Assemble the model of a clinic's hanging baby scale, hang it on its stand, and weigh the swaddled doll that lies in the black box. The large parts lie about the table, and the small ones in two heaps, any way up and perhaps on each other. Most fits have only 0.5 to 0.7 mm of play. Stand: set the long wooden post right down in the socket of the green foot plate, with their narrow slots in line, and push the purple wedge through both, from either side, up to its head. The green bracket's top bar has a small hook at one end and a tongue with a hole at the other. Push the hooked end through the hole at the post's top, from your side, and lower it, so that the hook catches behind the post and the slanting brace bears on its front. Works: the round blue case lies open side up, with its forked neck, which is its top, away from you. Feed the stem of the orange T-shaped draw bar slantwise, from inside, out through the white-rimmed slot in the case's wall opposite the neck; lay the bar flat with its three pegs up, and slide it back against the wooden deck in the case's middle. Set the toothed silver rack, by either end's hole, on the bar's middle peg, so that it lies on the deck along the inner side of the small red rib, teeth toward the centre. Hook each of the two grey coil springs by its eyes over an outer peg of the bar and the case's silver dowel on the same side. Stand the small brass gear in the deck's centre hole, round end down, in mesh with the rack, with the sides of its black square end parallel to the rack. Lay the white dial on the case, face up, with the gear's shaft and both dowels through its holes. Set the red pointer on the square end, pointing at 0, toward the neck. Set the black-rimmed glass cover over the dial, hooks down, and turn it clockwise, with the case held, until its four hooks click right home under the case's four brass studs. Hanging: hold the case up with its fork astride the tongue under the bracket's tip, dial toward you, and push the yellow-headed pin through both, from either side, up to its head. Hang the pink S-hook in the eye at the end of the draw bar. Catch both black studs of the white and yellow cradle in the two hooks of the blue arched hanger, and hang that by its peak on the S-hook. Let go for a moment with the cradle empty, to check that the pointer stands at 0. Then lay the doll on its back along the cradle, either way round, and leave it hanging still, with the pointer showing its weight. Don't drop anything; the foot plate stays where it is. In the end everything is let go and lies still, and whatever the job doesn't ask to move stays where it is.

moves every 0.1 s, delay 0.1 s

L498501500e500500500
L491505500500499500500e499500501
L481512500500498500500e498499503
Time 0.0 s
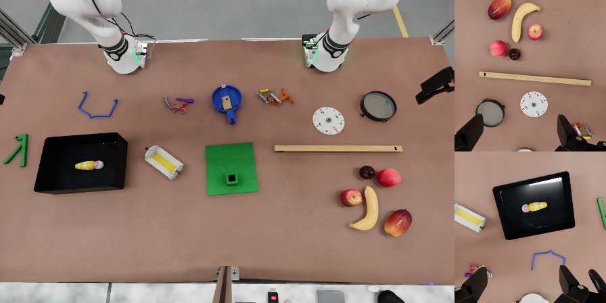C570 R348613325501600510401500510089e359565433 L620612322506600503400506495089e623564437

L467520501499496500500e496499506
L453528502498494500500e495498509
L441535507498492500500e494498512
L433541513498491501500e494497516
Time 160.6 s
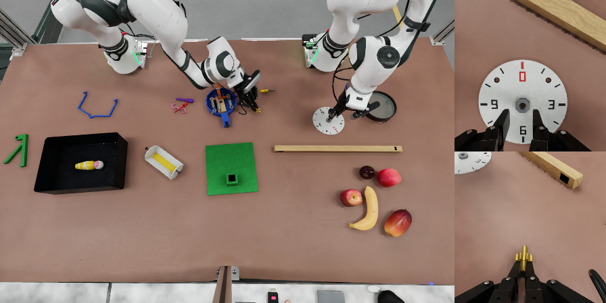C570 R530728386551575457439496421010e415601413 L617721373500600500411500454031e622563444

R484460504482484520490
R479461506478480524490
R474467507475478529490
R470472508475476531490
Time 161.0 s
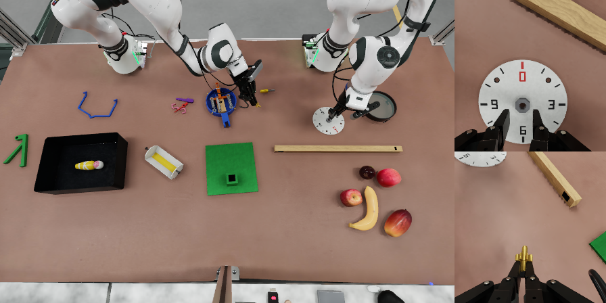C570 R527717387545577454457474414010e411592418 L617721373500600500411500454031e622563444

R467478508476475533490
R466482508477475533490
R465487508478475534490
R465490509480475535490
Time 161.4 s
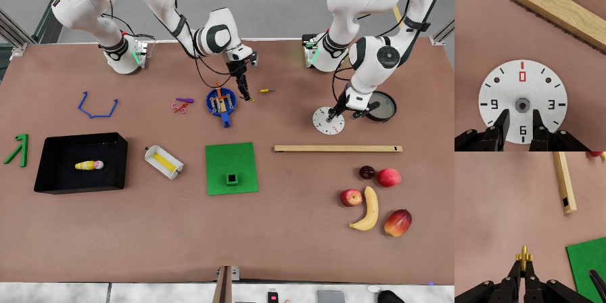C570 R517711389533577445493444417010e408585426 L617721373500600500411500454031e622563444

R466493511482475536490
R467494512483475537490
R468497512485475537490
R469499512487475538490
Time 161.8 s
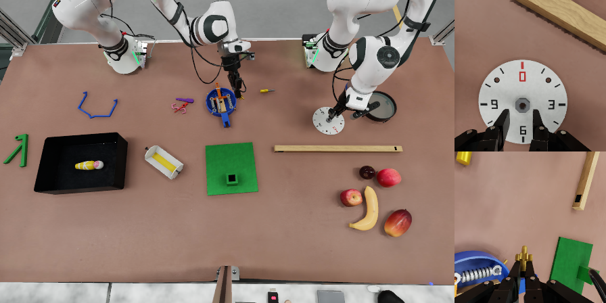C570 R506710392519576438536435432010e406581430 L617721373500600500411500454031e622563444

R471501512489475539490
R472502511490475539490
R475504511491476539490
R477506511493476540490e512505512
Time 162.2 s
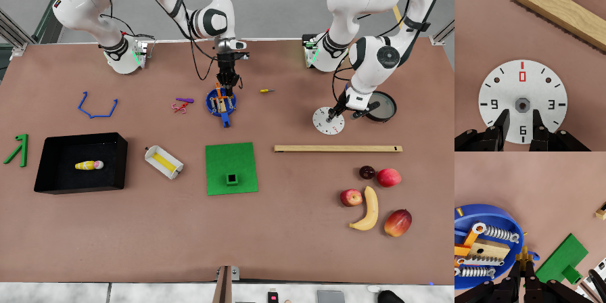C570 R496711394506573432574451454010e406580433 L617721373500600500411500454031e622563444

R481510511495478539490e517509510
R486515510496480537490
R492518507497484530490
R497521505498487525490
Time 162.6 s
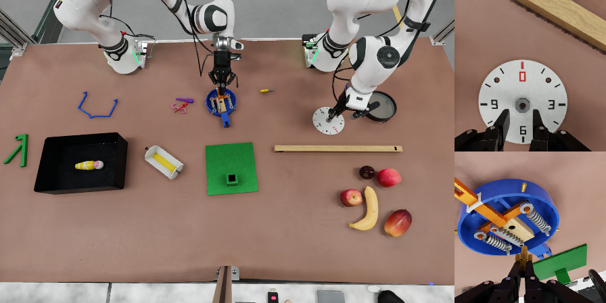C570 R488713397495569428595482476010e408581436 L617721373500600500411500454031e622563444

R503520503500492517490
R508517501500496510490
R512511500500498505490
R513507499500499503490
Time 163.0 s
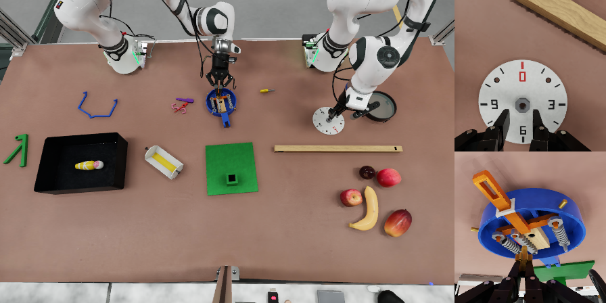C570 R484717398490567427599498485010e411583435 L617721373500600500411500454031e622563444

R513504500
R513503500
R513503500
R513503500
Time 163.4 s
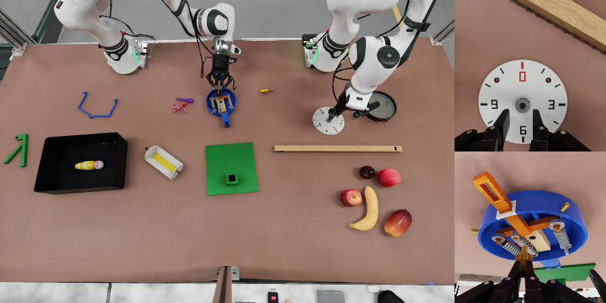C570 R484718398490567427599499485010e412584435 L617721373500600500411500454031e622563444

R512503500
R508503501
R504503501
hold
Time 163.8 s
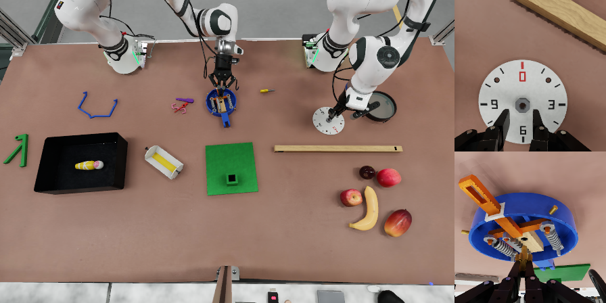C570 R487719398490567426599500486010e414586435 L617721373500600500411500454031e622563444

hold
R498498499
R498498500
R498498500
R498498500
R498498500
R498498500
R498498500
R498498500
R498498500
R498498500
R498498500
R498499500
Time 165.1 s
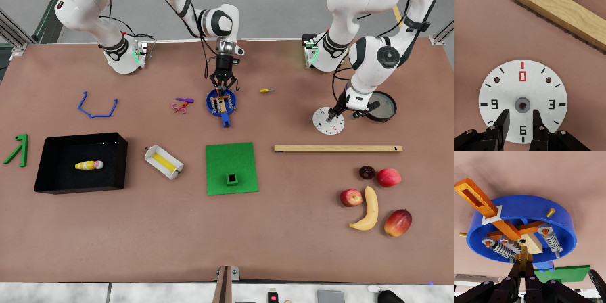C570 R488719398489567426599500485010e415586435 L617721373500600500411500454031e622563444

R498499500
R498500500
hold
hold
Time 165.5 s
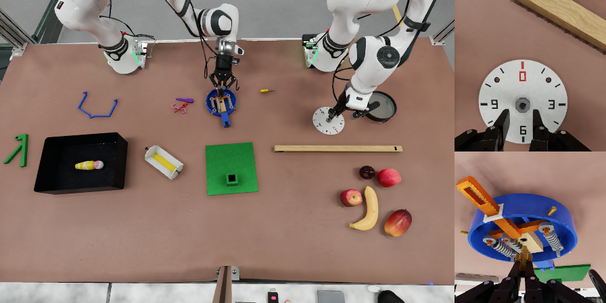C570 R487719398489567426599500486010e414586435 L617721373500600500411500454031e622563444

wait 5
R501501501500501500490
R501502501500502501490
R501503500500505502490
R502503500500506503490
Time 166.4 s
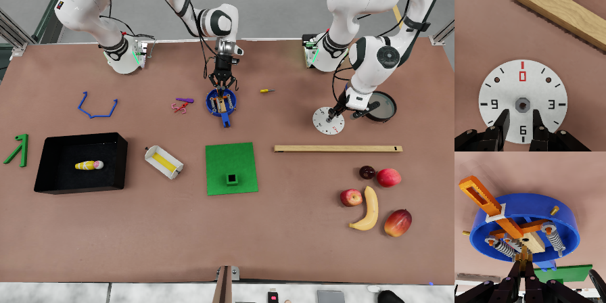C570 R487719398488567427599501484010e414586435 L617721373500600500411500454031e622563444

R503505499499506503490
R505508499499504503490
R506511500499503503490
R506512501499502502490
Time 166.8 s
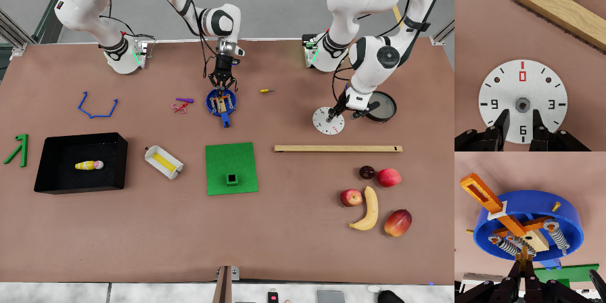C570 R486718397484567428598502480010e415586435 L617721373500600500411500454031e622563444

R506512501
R506511501
R506509500
R507508500
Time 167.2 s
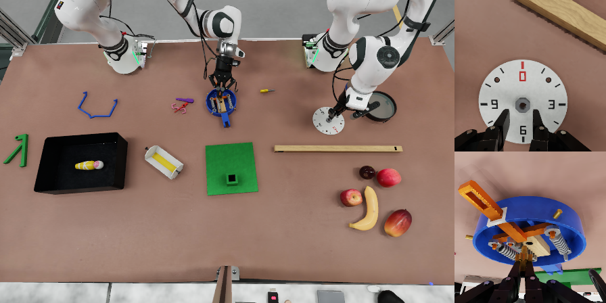C570 R485720398483567428598503480010e416588435 L617721373500600500411500454031e622563444

R507507499
R507506499
R506506499
R506506499
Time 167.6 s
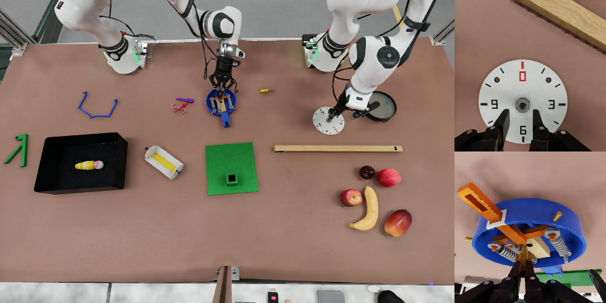C570 R486721398483567428598503479010e416588434 L617721373500600500411500454031e622563444

R506506500
R505505500
R504503500
R502502499
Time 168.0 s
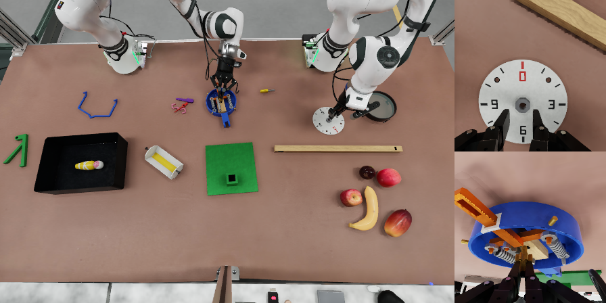C570 R487722398481566427598504479010e418590434 L617721373500600500411500454031e622563444

R501502499
R500502499
R500502499
R500502499500498499490
R500501499501497498490
R500502499501495498490
R500503499501494498490
R500506499501494498490
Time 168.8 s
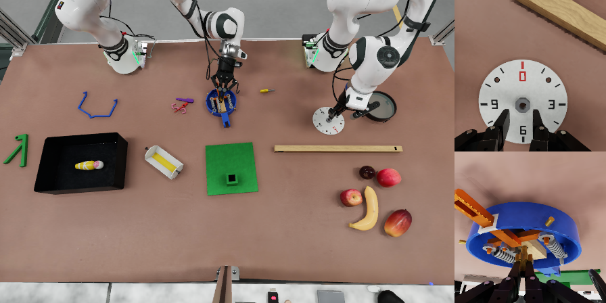C570 R488722397482566427598504479010e419591434 L617721373500600500411500454031e622563444

R500500500500500500490
R500500500
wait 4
R499499501
R499498501
R499497501
R500495501
R499493501
R499492501
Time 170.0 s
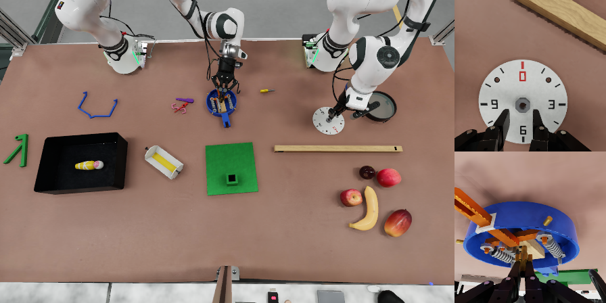C570 R488722397482566427598503479010e419591434 L617721373500600500411500454031e622563444

R499492501
R499492501
R498492501
R498492501
R498493501
R498492501
R498492500
R498493500
